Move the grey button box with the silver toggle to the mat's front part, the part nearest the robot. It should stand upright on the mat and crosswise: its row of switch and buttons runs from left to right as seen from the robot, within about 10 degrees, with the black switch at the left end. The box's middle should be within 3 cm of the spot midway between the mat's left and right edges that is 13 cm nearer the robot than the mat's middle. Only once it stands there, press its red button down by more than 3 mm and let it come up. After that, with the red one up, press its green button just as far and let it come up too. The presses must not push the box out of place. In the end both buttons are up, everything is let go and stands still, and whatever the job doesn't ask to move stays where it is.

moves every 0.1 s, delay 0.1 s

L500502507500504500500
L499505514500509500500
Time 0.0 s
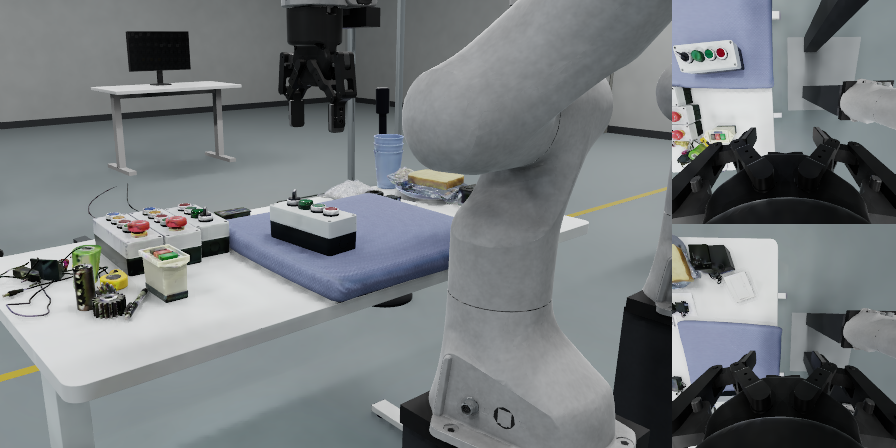C516 R589529557500600501565500424085e663444465 L493532476501600497562497421085e564443387

L498509527500517500500
L497514537500523500500
L496518544500526499500
L495521546499527499500
L493522547499528499500
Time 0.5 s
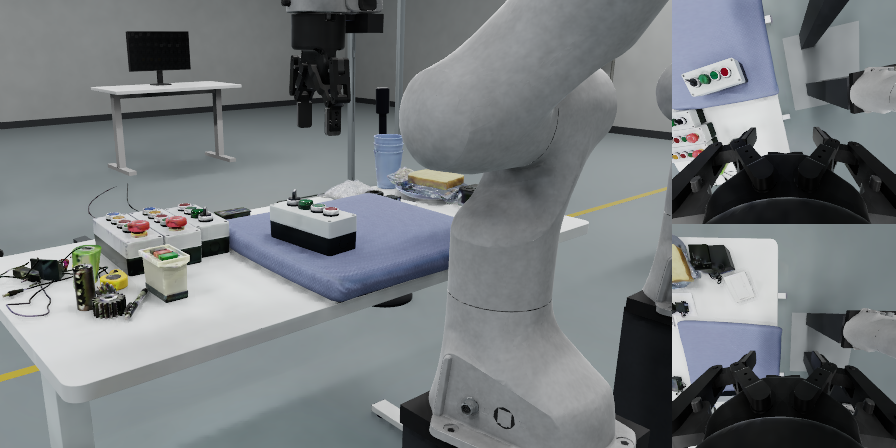C516 R589529557500600501565500424085e663444465 L493535487499600499540499409085e558440392

L492523547499528499500
L492524547499529499500
L492524547499529499500
L492525547498529499500
L492526548499528499500
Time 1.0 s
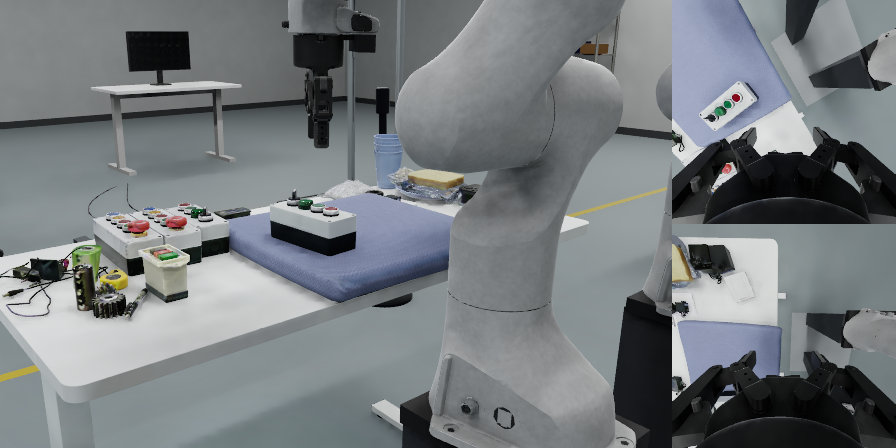C516 R589529557500600501565500424085e663444465 L493542503499600500507500400085e548437406

L491528548499528500500
L491529548499528500500
L491530548499529500500
L491531548499529499500
L491531548499529499500
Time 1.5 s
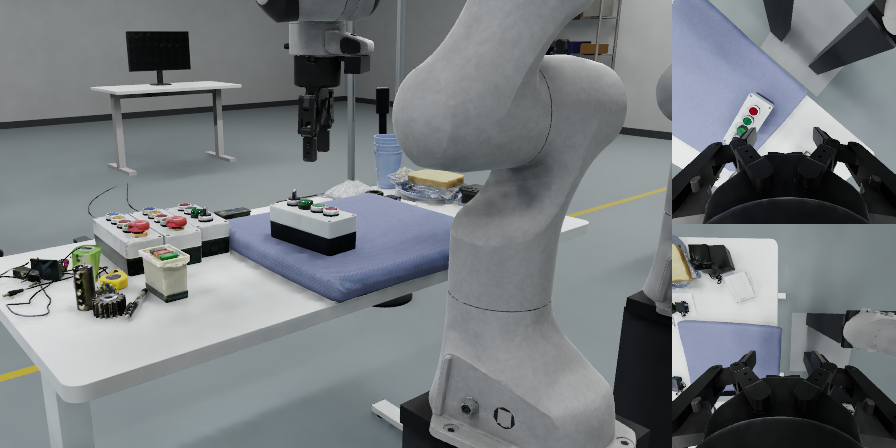C516 R589529557500600501565500424085e663444465 L492551519499600500472500404085e540437422

L492532548499528499500
L493525536499520499500
L495525535500519499500
L495523533500518499500
L496521532500518499500
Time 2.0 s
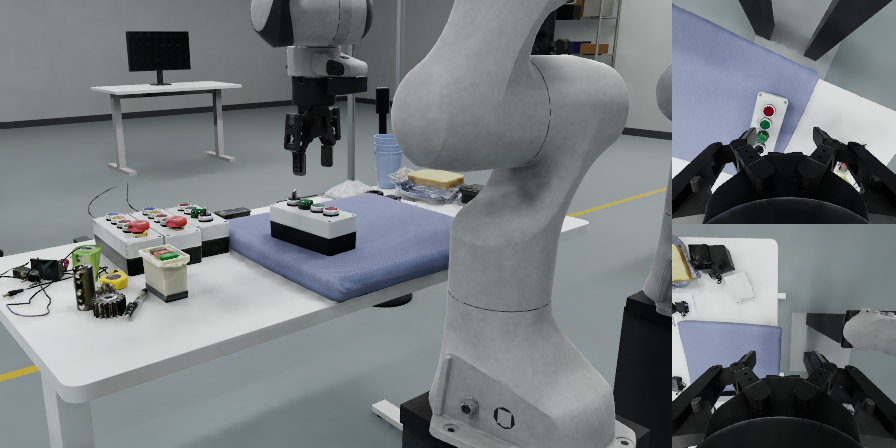C516 R589529557500600501565500424085e663444465 L490559531499600500447499415085e534440436

L498517524500513499500
L499516522500511499500
L499515520500510499500
L499514519500510499500
L499513518501509499500
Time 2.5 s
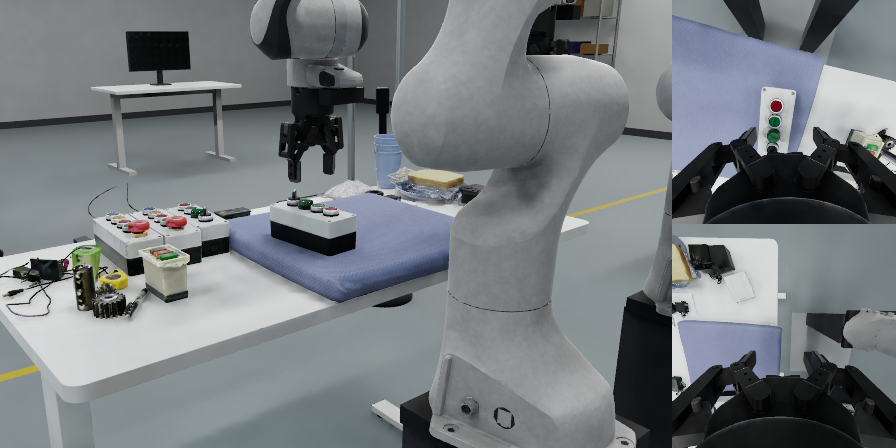C516 R589529557500600501565500424085e663444465 L489563538499600499435499424085e531443443

L499513516501508499500
L499512515501507499500
L499512514500506499500
L499511514500506499500
L499510512500505499500
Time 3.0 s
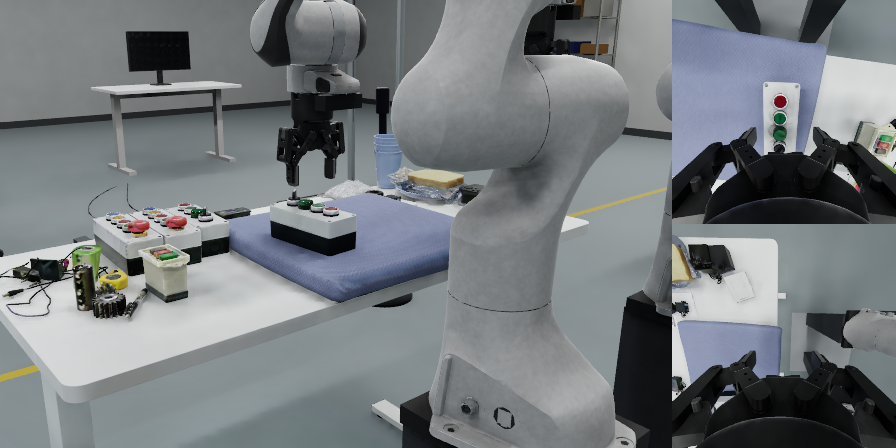C516 R589529557500600501565500424085e663444465 L489566542499600500430499429085e530444446

L499509509500504499500
L500507507500503499500
L500506505
L500505505
L500505504
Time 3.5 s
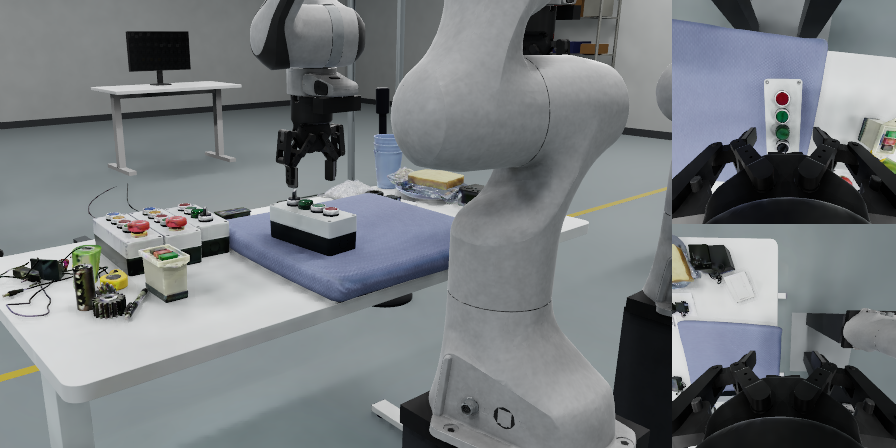C516 R589529557500600501565500424085e663444465 L489567543499600499428499431085e529445448

L500504504
L500504503
L500502502
hold
hold
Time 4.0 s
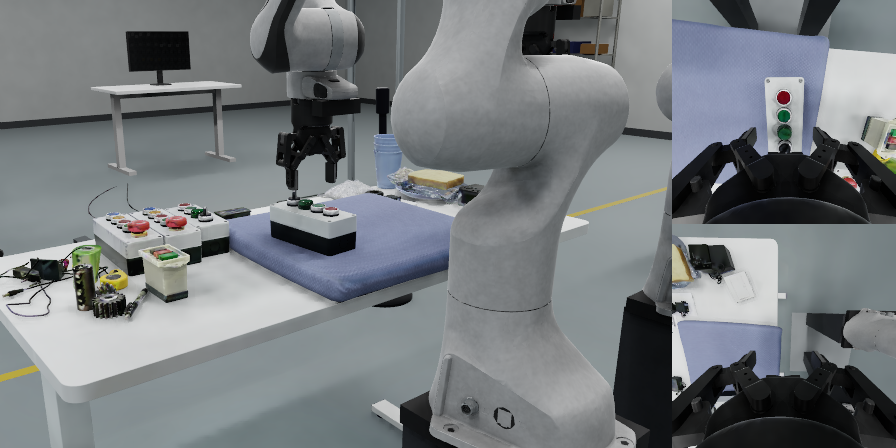C516 R589529557500600501565500424085e663444465 L489568544500600499427499431085e529446449

hold
hold
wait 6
L500508498
L500517498
L500529498
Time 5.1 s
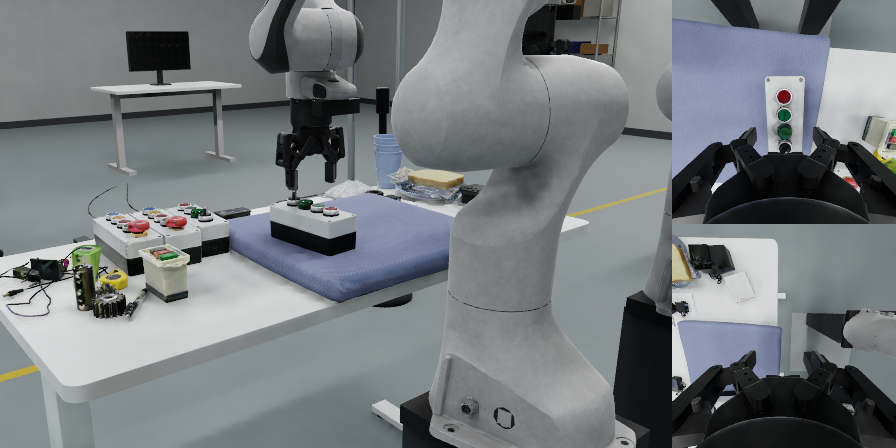C516 R589529557500600501565500424085e663444465 L489568544500600500427500431085e528447450

L500539498
L501542498
L501540499
L500532500
L500525500
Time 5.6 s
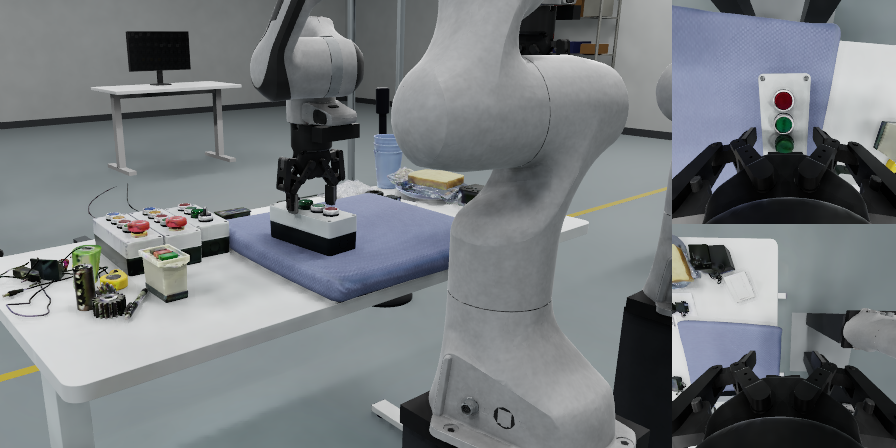C516 R589529557500600501565500424085e663444465 L489581544500600500427500431085e526450455

L499517500
L499511500
L499507500500500500460
L500504500500500500460
L500503500500500500460
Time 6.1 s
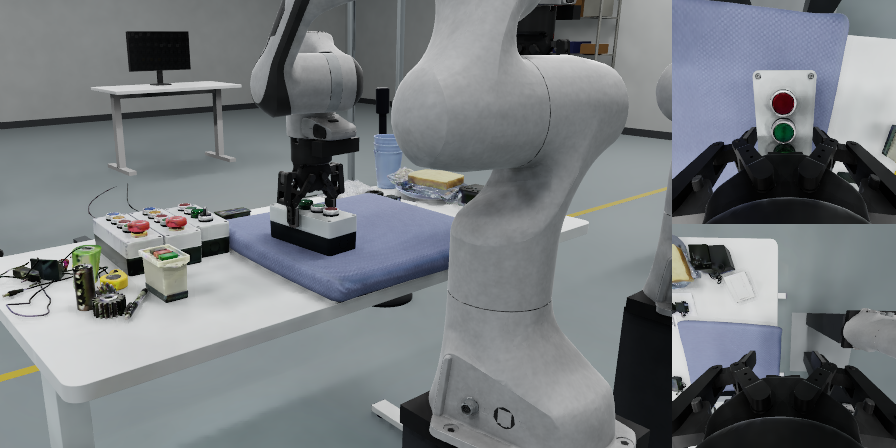C516 R589529557500600501565500424085e663444465 L489585544500600500428500431073e525452457

L500503500500500500460
L500503500500500500460
L500503500500500500460
L500503500500500500460
L500503500
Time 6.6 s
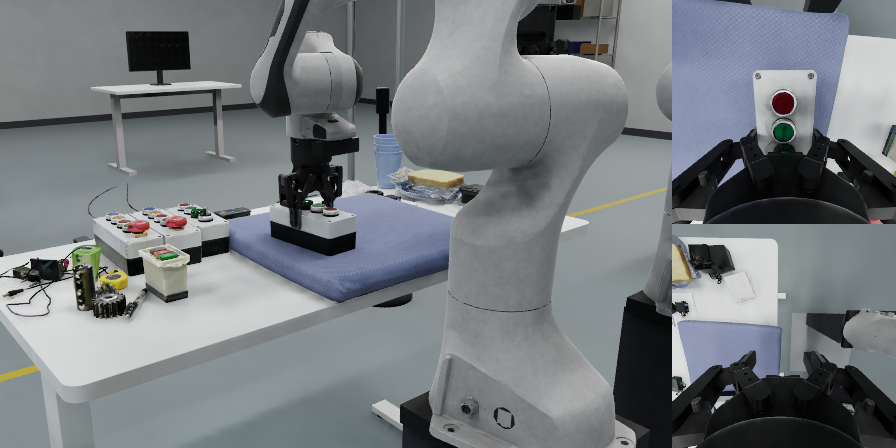C516 R589529557500600501565500424085e663444465 L489585544500600500428500431067e525451457

L500503500
L500502500
L500502500
L500495500
L500489500
L503478500500496500490
L506468500500493500490
L512460500500485500490
L518453499500478500490
L517458496499482500490
L514466494498488500490
L509475491498493500490
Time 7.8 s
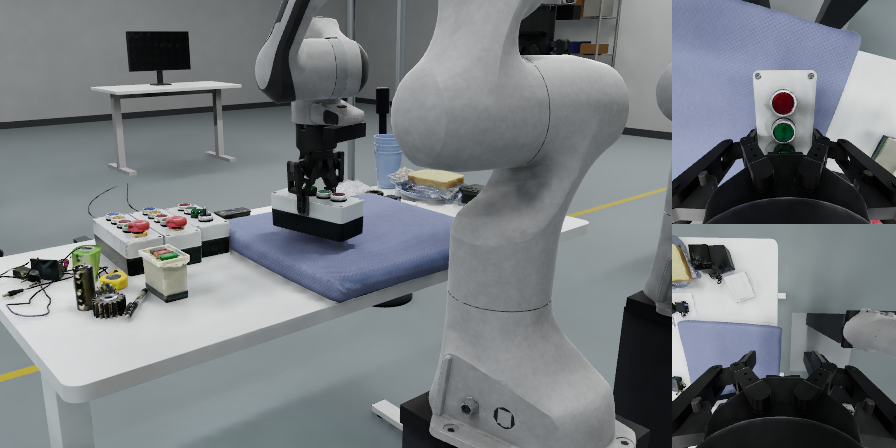C516 R589529557500600501565500424085e663444465 L492577547500600502440502420067e527449454

L505482490498496500490
L504485490498497500490
L504484490498497500490
L503484492
L502487494
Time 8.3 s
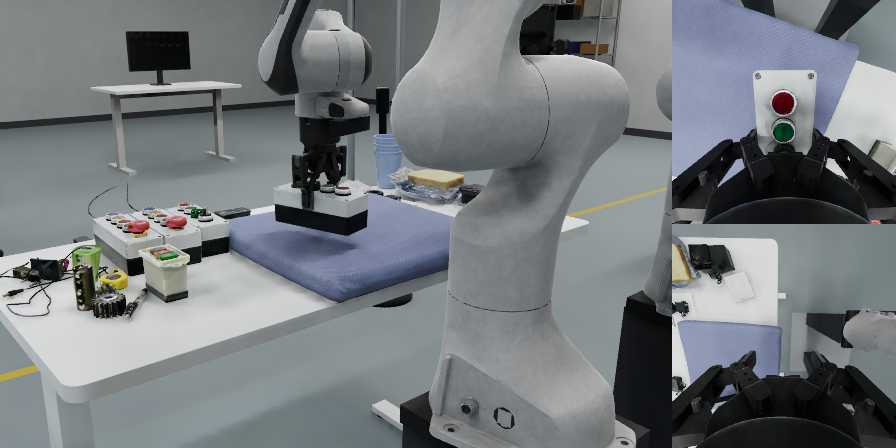C516 R589529557500600501565500424085e663444465 L493575545500600500443501418067e528448452

L501492497
L501498498
L500503500
L500504501
L499504502
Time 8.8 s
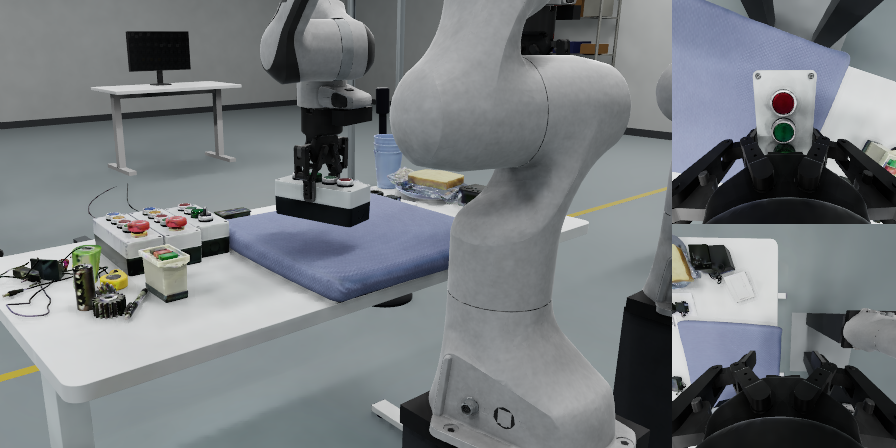C516 R589529557500600501565500424085e663444465 L494572543500600500444500417067e530446450

L499503503
L498503504
L498503504
L498503504
L498502504
L498502504
L498501504
L498500504
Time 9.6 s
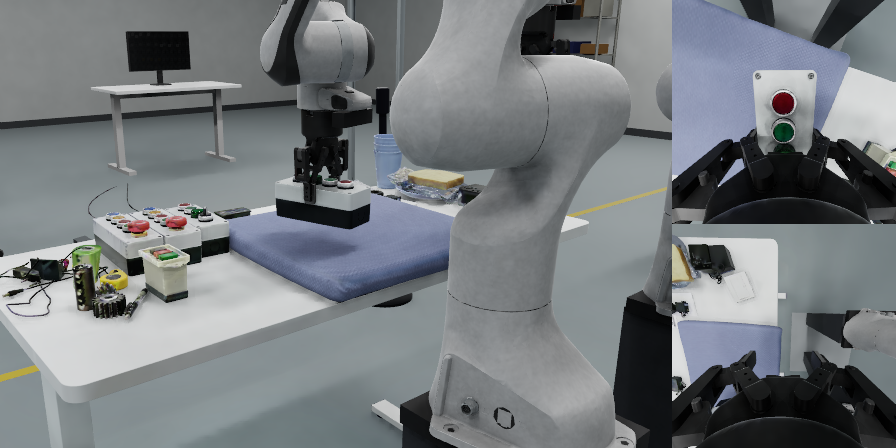C516 R589529557500600501565500424085e663444465 L494573543500600500444500417067e529446450

L499500503
hold
hold
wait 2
L510499500500495500490
L520498499500490500490
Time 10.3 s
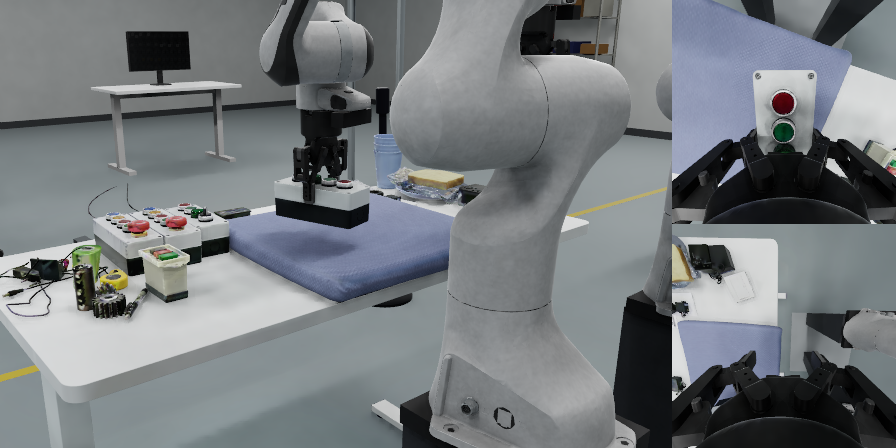C516 R589529557500600501565500424085e663444465 L493573544500600500444500417067e530447451

L532497499500483500490
L542496498500479500490
L545494495500476500490
L545492493500475500490
L542491491501474500490
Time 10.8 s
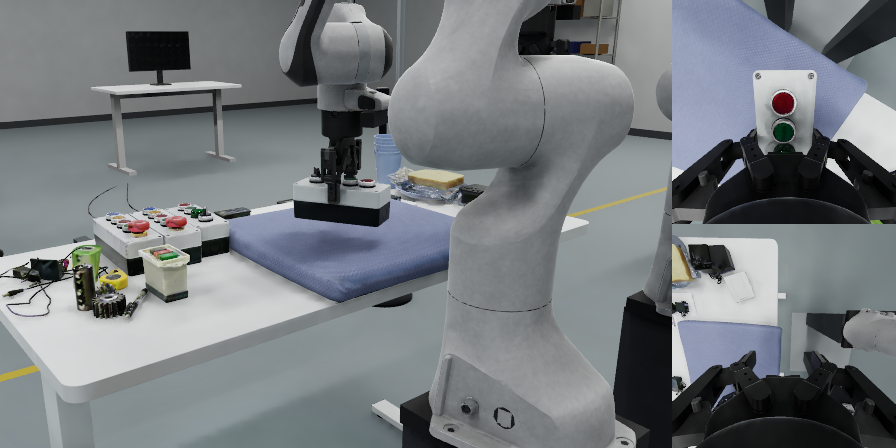C516 R589529557500600501565500424085e663444465 L506573547500600499466499406067e533446451

L539490490501474500490
L535491489501473500490
L533492489501473500490
L531493489501473500490
L529494490501474500490
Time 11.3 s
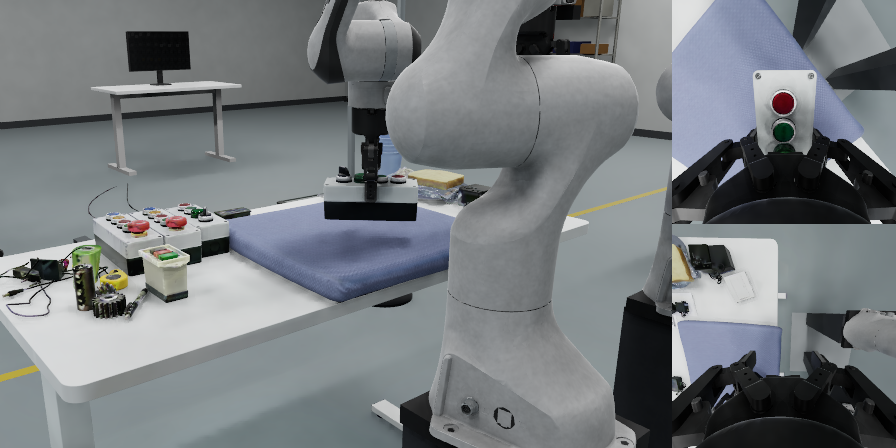C516 R589529557500600501565500424085e663444465 L518572547500600500499500400067e537445450

L527495490501474500490
L524496490501474500490
L521496490500473500490
L519497490500473500490
L516501491500473500490
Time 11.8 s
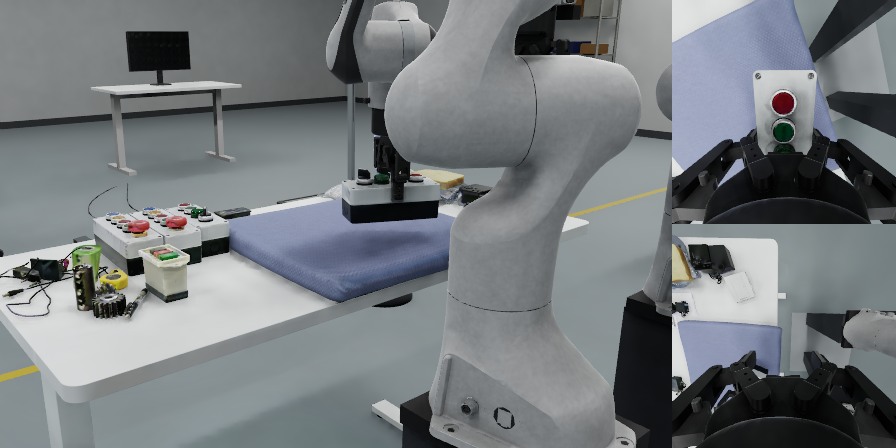C516 R589529557500600501565500424085e663444465 L526573546500600499532499405067e539444449

L514505491501474500490
L510510491501477500490
L507515491501479500490
L504520492500484500490
L502524494500488500490
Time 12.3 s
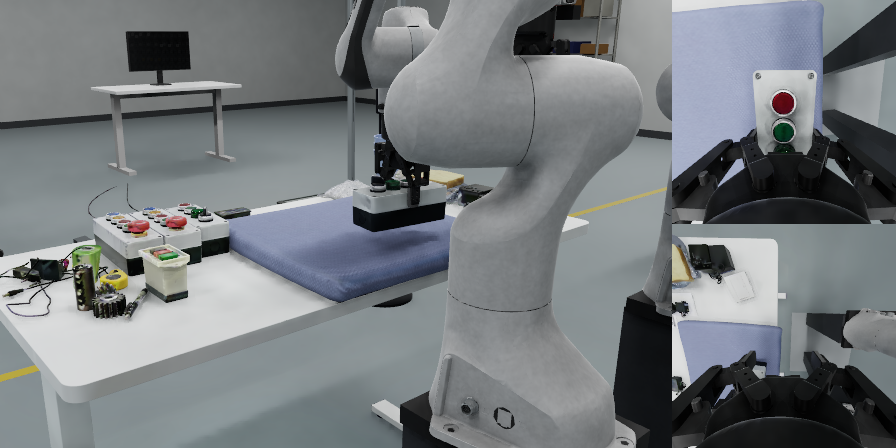C516 R589529557500600501565500424085e663444465 L530576545500600500557500418067e540445450

L502524495500492500490
L502522496500495500490
L502518496
L502513497
L502508497
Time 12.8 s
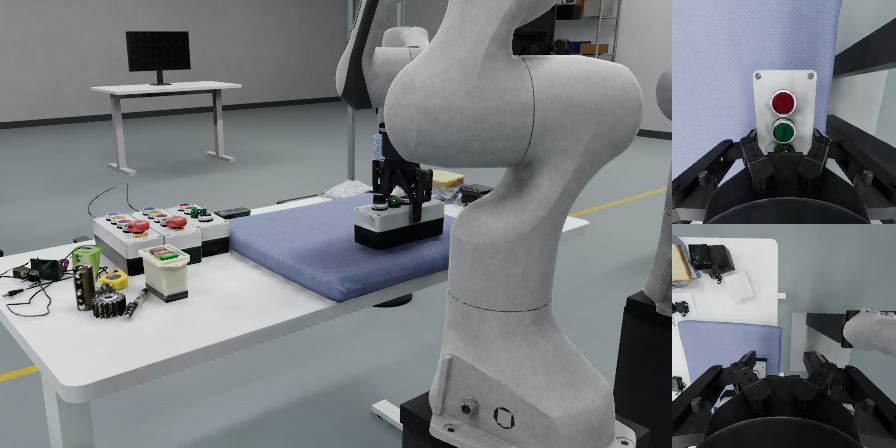C516 R589529557500600501565500424085e663444465 L530584545500600500561500421067e540447454

L502505497
L502502497500499500518
L502501497500499500518
L502496497500499500518
L502491497500499500518
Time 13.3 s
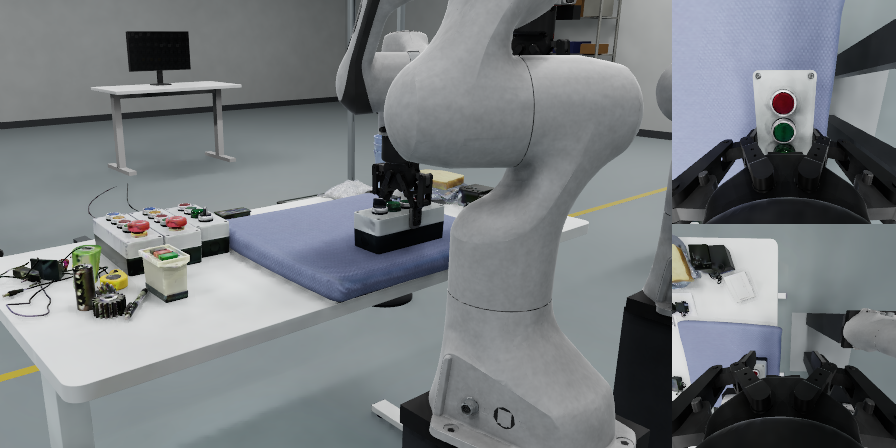C516 R589529557500600501565500424085e663444465 L530584545500600500562500421075e539447455

L502478496500499500510
L502465494
L503460496502499495500
L504459498505500490500
L506468510509501485500
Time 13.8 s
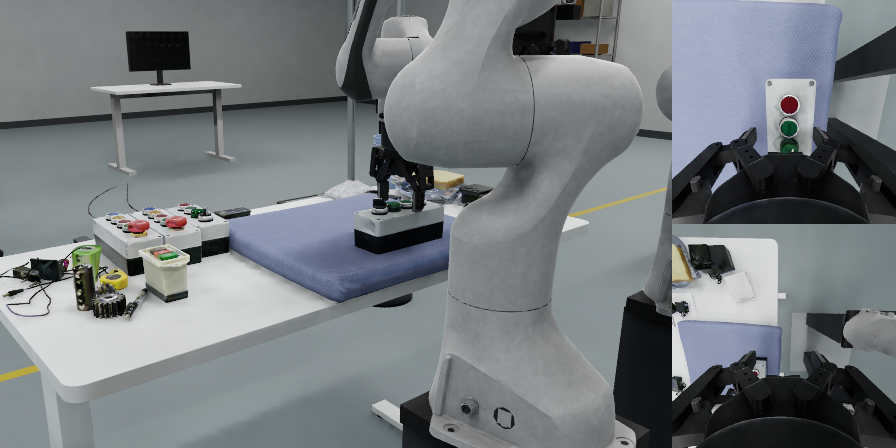C516 R589529557500600501565500424085e663444465 L530575549503600506563502422085e539445451

L506478517510502483500
L505489518508502486500
L506497521508502488500
L507503522507502489500
L507507522507502490500
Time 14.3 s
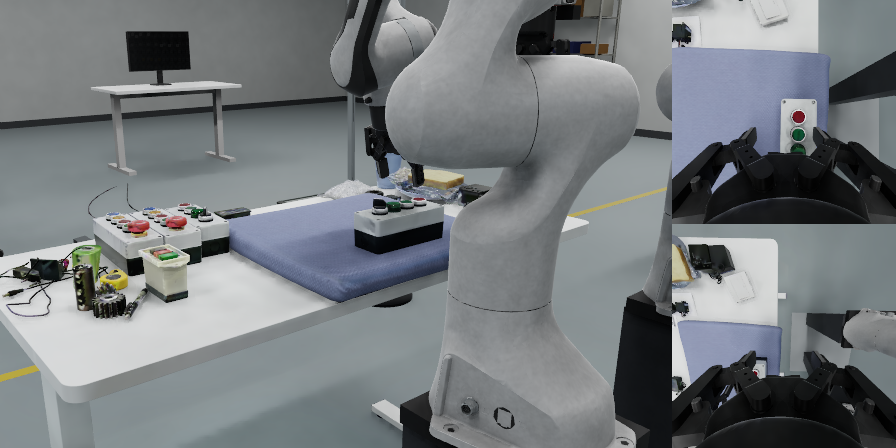C516 R589529557500600501565500424085e663444465 L532567556521596518563500423085e538444449

L505509520506502492500
L504509517505502493500
L503508511503502496500
L503508509502502496500
L503508508502502497500
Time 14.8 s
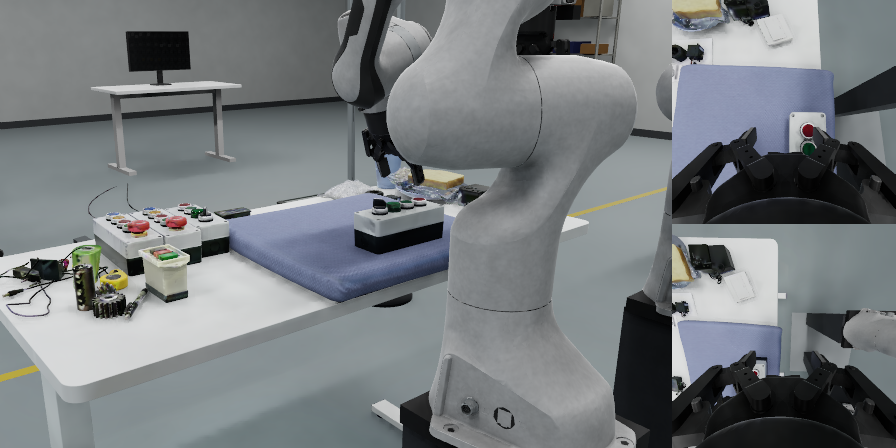C516 R589529557500600501565500424085e663444465 L532569562529593523563500422085e536446453

L504508508503502496500
L504509508503502496500
L503509508503502496500
L503508505502502498500
L502507503
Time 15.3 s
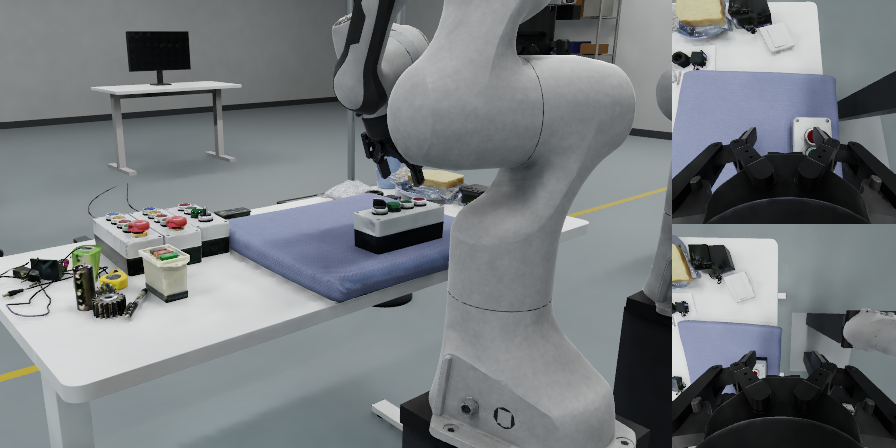C516 R589529557500600501565500424085e663444465 L533570565532591526563500422085e535448455

L503506501
L503505500
L503504500
L502504500
L502504499
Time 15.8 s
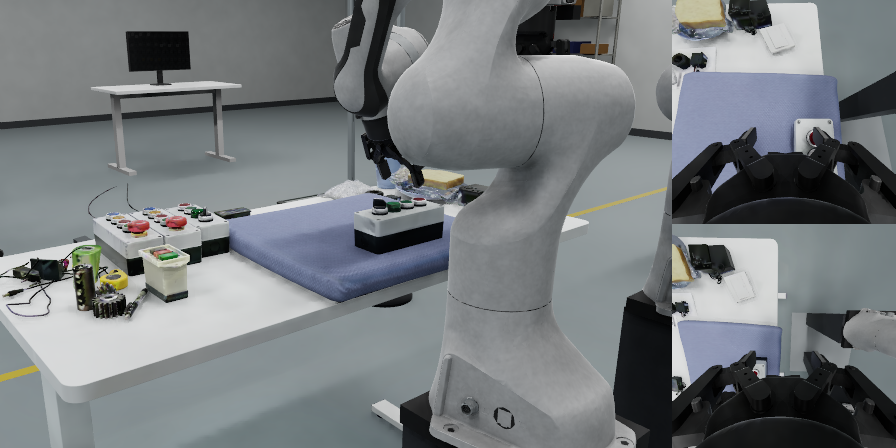C516 R589529557500600501565500424085e663444465 L533571566533591526562500422085e534448455

L501503499
L500502500
hold
hold
hold
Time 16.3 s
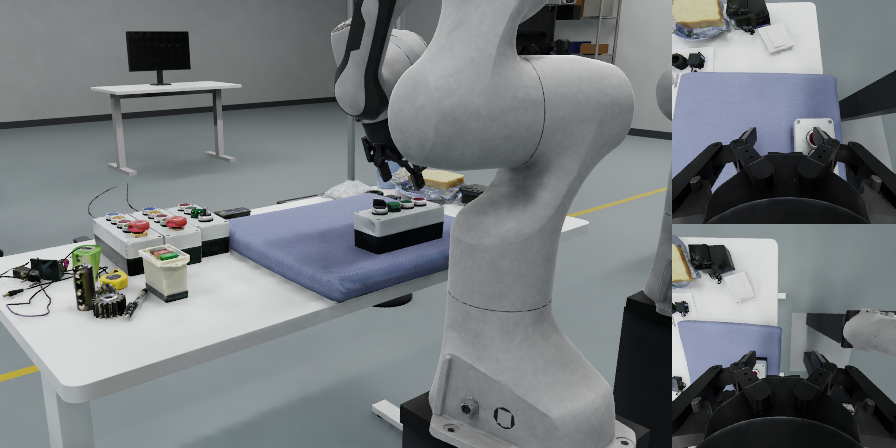C516 R589529557500600501565500424085e663444465 L534572566533591526562500421085e534449456

hold
L500503498499500499500
L499507496
L500510495498500499500
L501511495
L501510495497500499500
L502510495
L502509495
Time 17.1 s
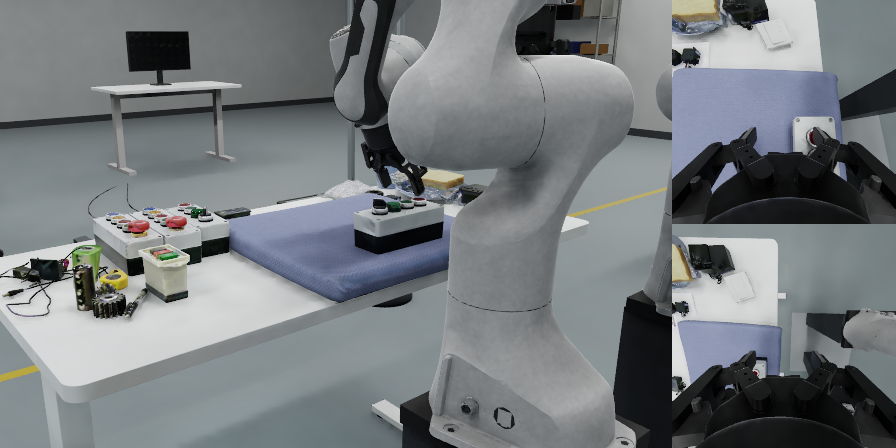C516 R589529557500600501565500424085e663444465 L534575564534591525562498421085e533450457

L501508495498500499500
L501506496
L501504497
L501503497
L501502498
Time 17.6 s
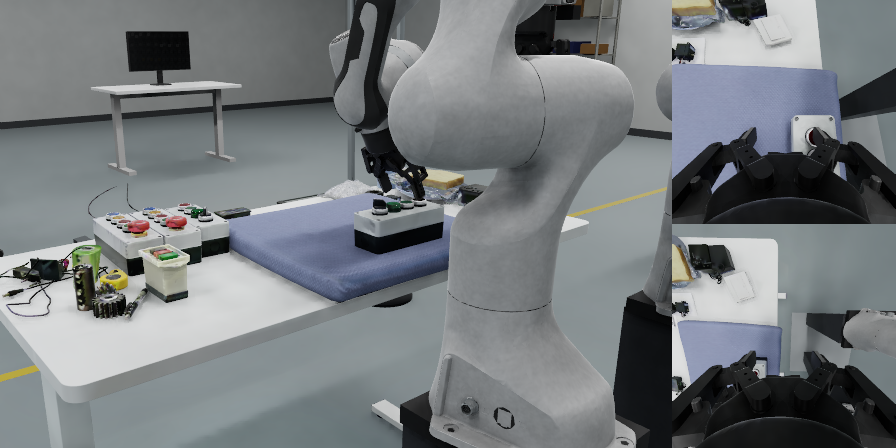C516 R589529557500600501565500424085e663444465 L534577564534591524562497421085e533450458

L501502498
L501502498
L501502498
L500501498
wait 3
L500495499
L500490500
L500486499
L500481499
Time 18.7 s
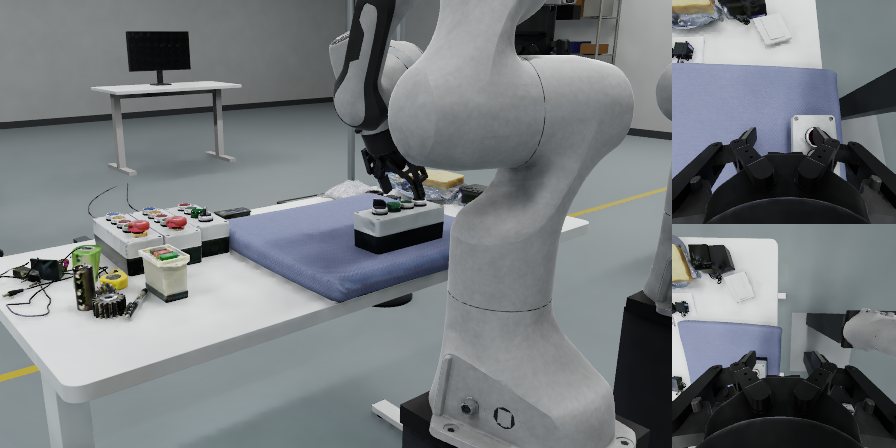C516 R589529557500600501565500424085e663444465 L534577564535591524562497421085e533450458

L494482495
L489484492
L486487489
L486490488
L488493487
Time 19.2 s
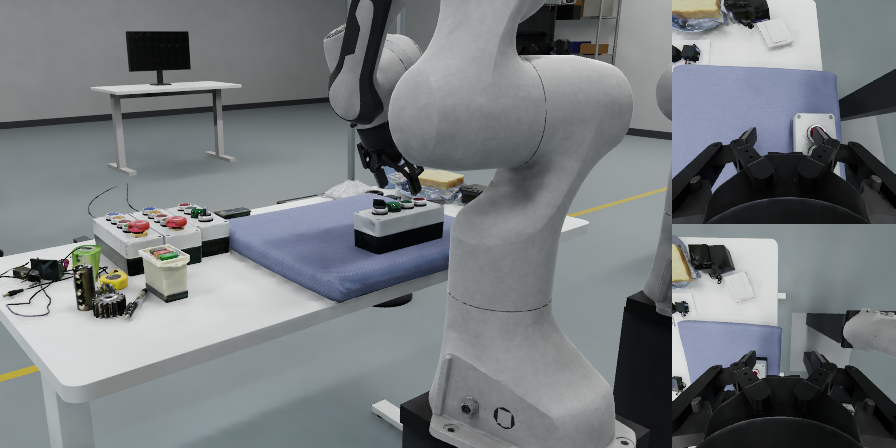C516 R589529557500600501565500424085e663444465 L531574564535590524562497422085e532450457

L490494487
L491494486
L491494486
L493494487
L496494488
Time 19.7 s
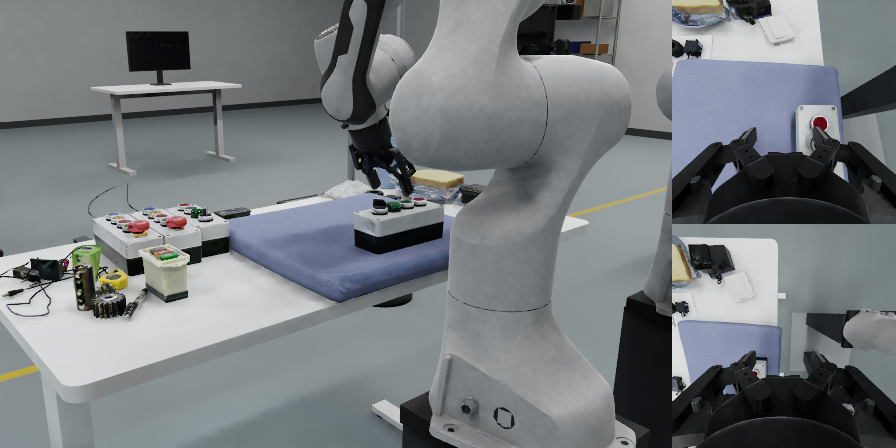C516 R589529557500600501565500424085e663444465 L527575562535590524562497422085e531449456

L498494489
L499494490
L499493491
L499493491
L499493491
L499493491
L500493492
L500494494
